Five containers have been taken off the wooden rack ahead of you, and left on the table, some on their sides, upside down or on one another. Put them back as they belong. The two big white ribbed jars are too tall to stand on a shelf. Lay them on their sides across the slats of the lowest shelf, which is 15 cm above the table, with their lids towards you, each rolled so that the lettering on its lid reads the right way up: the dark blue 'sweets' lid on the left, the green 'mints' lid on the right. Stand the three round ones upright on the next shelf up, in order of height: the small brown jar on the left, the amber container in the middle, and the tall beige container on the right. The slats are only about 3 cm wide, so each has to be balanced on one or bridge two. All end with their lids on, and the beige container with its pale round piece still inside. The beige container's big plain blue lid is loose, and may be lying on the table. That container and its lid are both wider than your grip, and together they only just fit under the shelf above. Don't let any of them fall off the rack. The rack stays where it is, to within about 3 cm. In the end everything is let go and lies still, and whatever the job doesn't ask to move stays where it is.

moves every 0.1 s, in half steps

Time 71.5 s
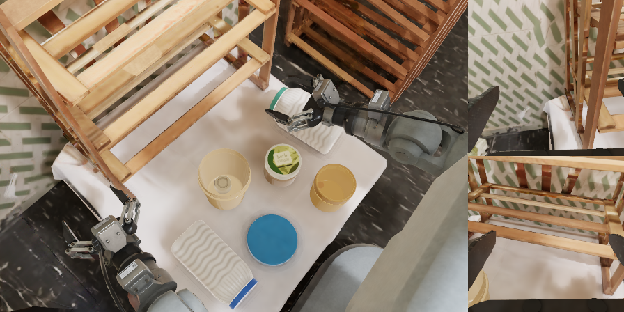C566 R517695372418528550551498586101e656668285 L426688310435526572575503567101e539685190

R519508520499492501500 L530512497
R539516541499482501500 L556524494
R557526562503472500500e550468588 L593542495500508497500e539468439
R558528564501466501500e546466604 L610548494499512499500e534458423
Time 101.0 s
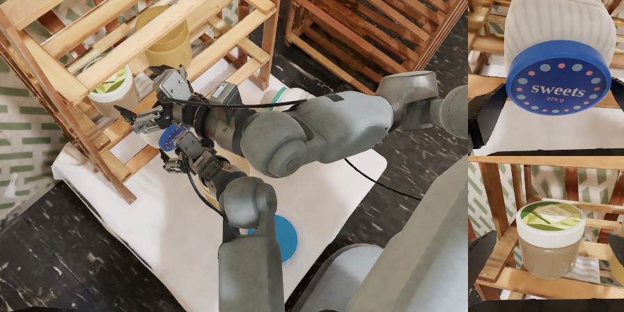C566 R448659352419528551553500585100e585674352 L461712359446550568568478570088e505686215

L463510532
L478512521e473492521
L492518509e476492508
L497520503
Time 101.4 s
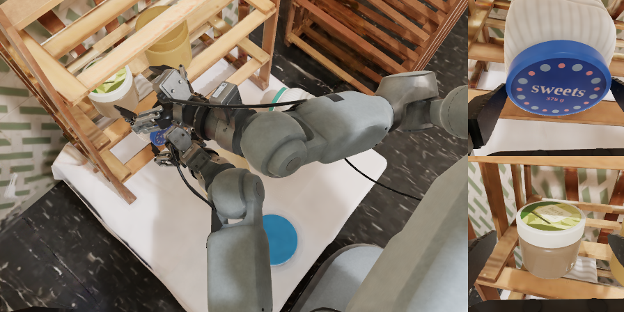C566 R448659352419528551553500585100e585674352 L457714363446549568568478570088e501684219

L503518500
L506508500
L504502501
L504502501
L504502501
L504502501
hold
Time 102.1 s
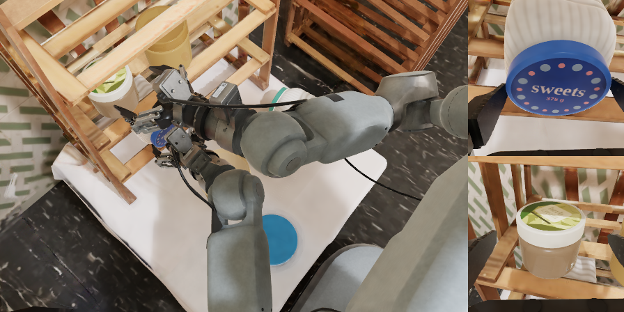C566 R448659352419528551553500585100e585674352 L457716363446550568568478570088e501684219

L503502500500500500514
L501500499500500500514
L501500499500500500512
hold
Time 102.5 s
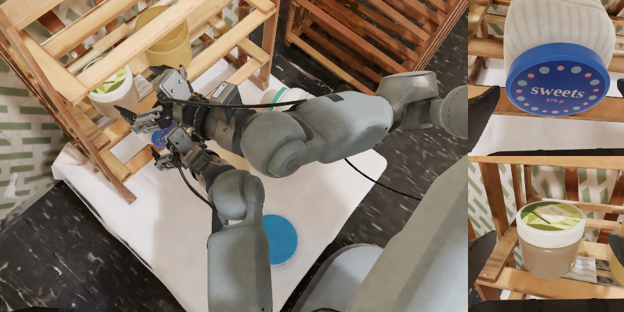C566 R448659352419528551553500585100e585674352 L457716363446550568568478570100e501684219

hold
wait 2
L516500482
L534500466
L543502461
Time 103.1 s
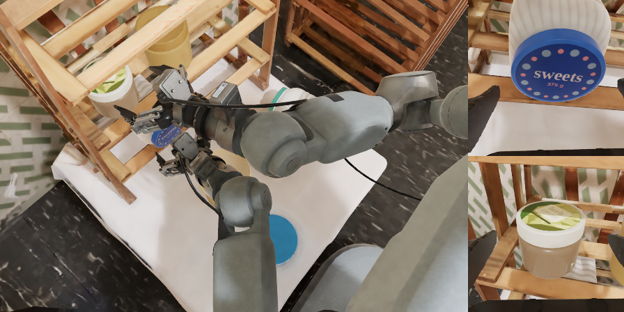C566 R448659352419528551553500585100e585674352 L461716359446550568568478570100e503685215

L542500465
L523500480
L508500494
hold
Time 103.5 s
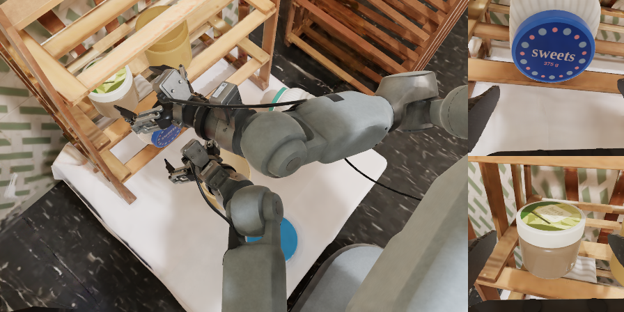C566 R448659352419528551553500585100e586674353 L465716355446550568568478570100e505685210

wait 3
R524520489501498499500 L517504472499502501500
R544538478 L536508449499506501500
R569562465500490494500 L561522420494520500500
R583574459498484493500e608480533 L572524403492534503500
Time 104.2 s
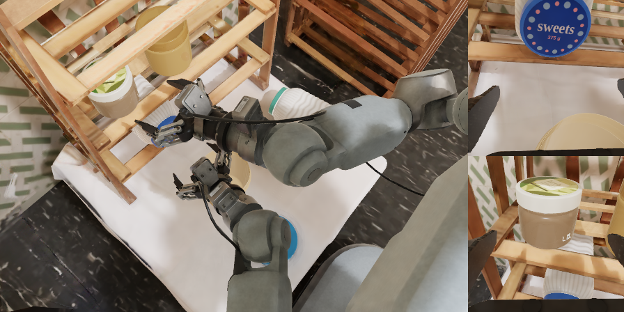C566 R458668349417530548549499587100e598673355 L473718343452550572575480563100e503681197

R593580463500476492500e628458546 L567528399490544508500
R591580459502470489500 L562528408490550508500e454418383
R595582467502466486500 L550528418489550506500e453414406
R594584464502462486500 L539530424488548508500
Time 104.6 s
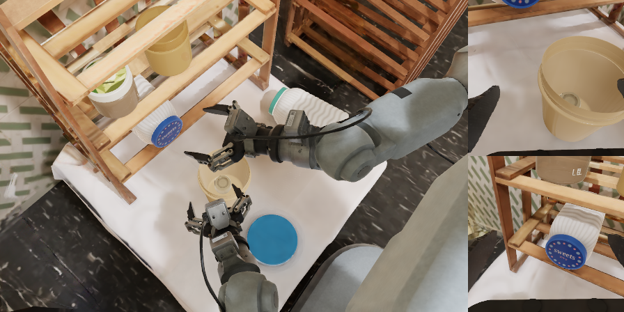C566 R476685341411536528528495596100e623660365 L486724325478554581593488533100e493664175

R594582474503460484500 L532530432489548509500
R591586474503458481500 L532530435489550509500
R584580482505458483500 L525534439488550511500
R580582483503458481500 L521536441489548509500
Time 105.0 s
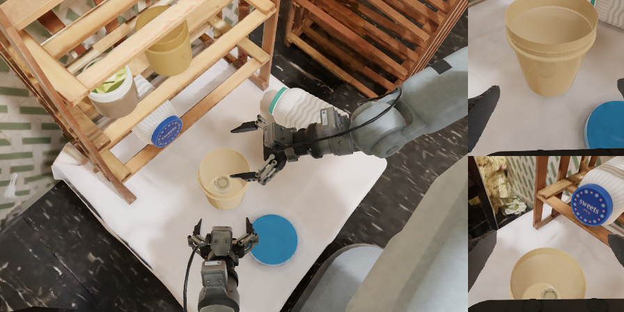C566 R495701335411546500496492600100e641639371 L494730312505559580600495497100e484650168

R577582489503460481500 L521538444489548509500
R572578492505460483500e527454503 L521542444486548509500
R570580494505458483500e517474499 L523546448488548508500
R569580495505460483500 L523548448490548508500
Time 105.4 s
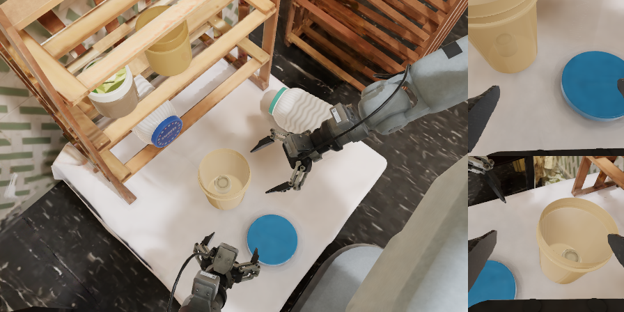C566 R510717331422557474463492593100e645630373 L501738300530566569592499461100e478646169

R566584498505460483500 L527562449489546509500
R566584492502458483500 L533572452489546509500
R565594491503460484500 L536568466493530505500
R565600488505460483500 L529564477496514502500e514534518
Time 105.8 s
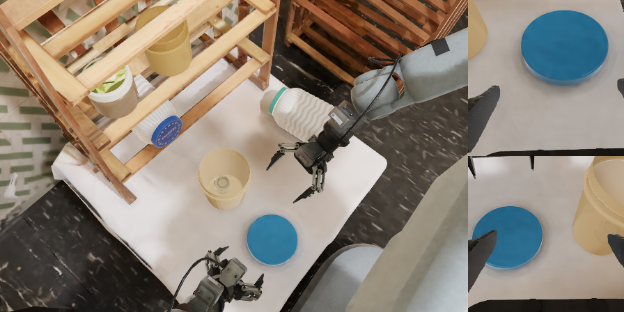C566 R525735328441566453436497576100e643633373 L508752291543572555578501437100e476649174

R560604481503466484500 L521538486497508500500e513524506
R551604482502472489500 L506512497
R541590478500482492500 L493498505
R528572484500492494500e489542482 L496500502
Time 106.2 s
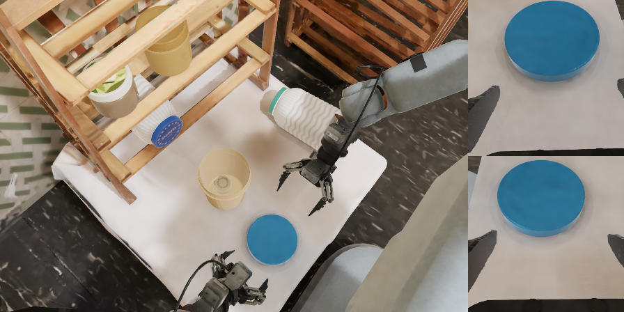C566 R534753323455570445423501564100e637641372 L510755289544572553577500436100e478651175

R517540491e499526486 L496500502
R506514497 L496500502
hold
hold
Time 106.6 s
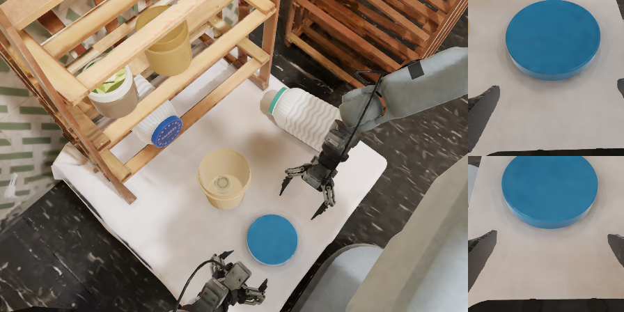C566 R536757323456571444423502563100e636645371 L509755289544572553577500436100e478652175

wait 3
R489514482 L512516514
R479530467 L524532527
R477534463 L528536528
R483536471 L525538520
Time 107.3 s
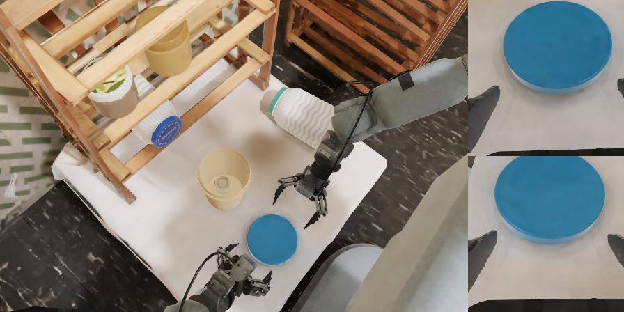C566 R531762317456570444422501563100e633650369 L513760295544572554577501436100e479657179

R486532479 L519534515
R489528479 L520528513
R497518489501502499476 L513518504499498499476
R503508497501500499476 L508508497499498499476
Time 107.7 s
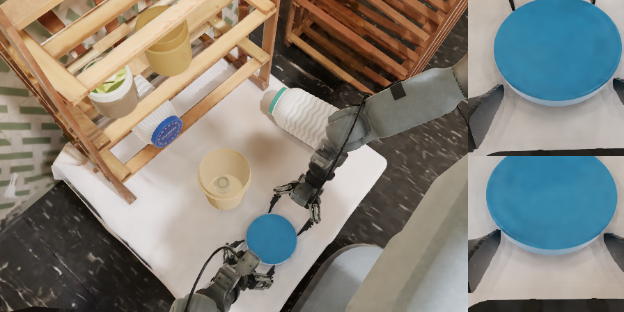C566 R529766315456571445423501564088e630654367 L515764297544572554577501436088e481660182

R504502498500500500483 L503504494499500499483
R501498490499500501494 L506500500500500500494
R499498489 L509500502
R499496489 L509498502
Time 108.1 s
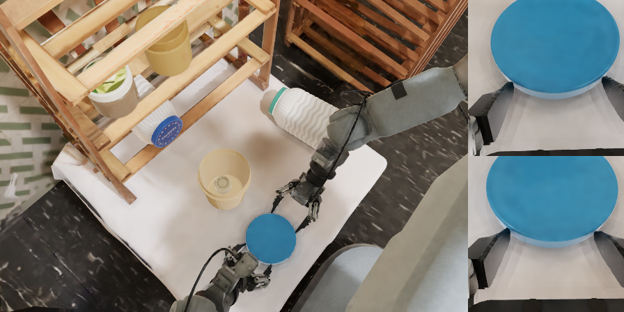C566 R529767316456571446423501564079e631653368 L514765297543573553577501436079e480660182

R499496489 L509498502
R499496489 L509498502
R499498489 L509498502
R500498492 L509498502
R500498492 L509498502
R498498490 L509498502
R498496490 L509498502
R500498492 L509498502
R500498492 L509498502
R498498490 L509498502
R498498490 L509498502
R500496492 L509498502
R500496492 L509498502
R498498490 L509498502
R498464493502498504500 L507464504503500503500
R496430496502498507500 L505430507504500504500
R487402502505496515500 L501398517511500512500
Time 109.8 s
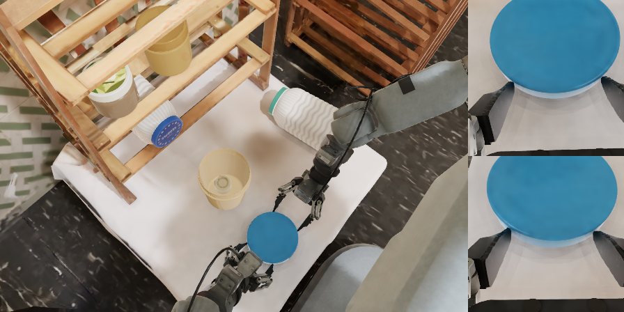C566 R529758316454571447423497563078e634648369 L514757296540574554577504437078e479656178

R481390509508496524500 L493382523514498521500
R478386512511496526500 L493376526515498522500
R478388512511496524500 L491378527517498520500
R462400525509494514500 L476392538513500512500
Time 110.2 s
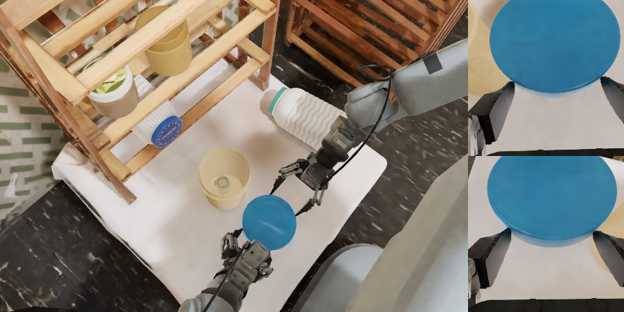C566 R525738321445568451423480561078e641637372 L511736300528574561577521440077e477647172

R447408535507494507500 L462406552510500504500
R429428557503500503500e483508507 L440430572508500500500e486516530
R426450567501502499500e471526506 L434452585507504495500e484536553
R420466576501506499500 L428466594505504494500
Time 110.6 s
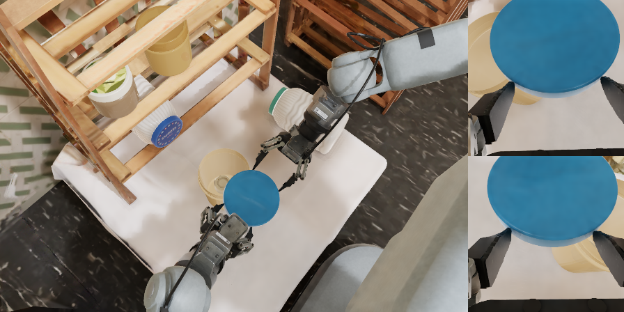C566 R513727333445570454423479560077e637638374 L499725313529572563576522439077e474649178

R420468579501506501500 L427468596506504497500
R431476567 L438476584506504500500
R441482557 L446480572506504500500
R465488527 L474488541
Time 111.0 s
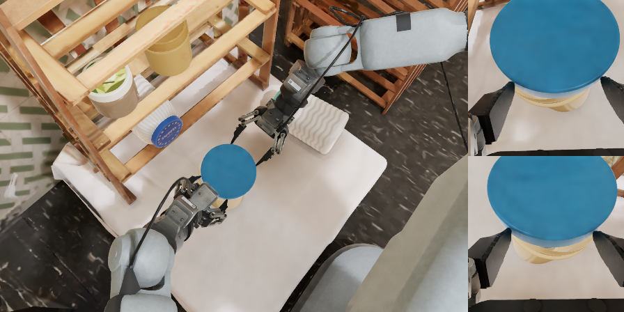C566 R501723347444570456424478561077e629642376 L486722327531571563575523438077e470654190

R485492505 L494490519
R497496492 L507494507
R497496492 L507494507
R497496492 L507492507
R497496492 L506492505
R497496492 L507494504
R500496492 L507494504
R500496492 L507494504
R497496492 L507494504
R497496492 L506494505
R497496492 L507494504
R498496493 L507494504
R501504490 L510502504
R504514490 L513510504
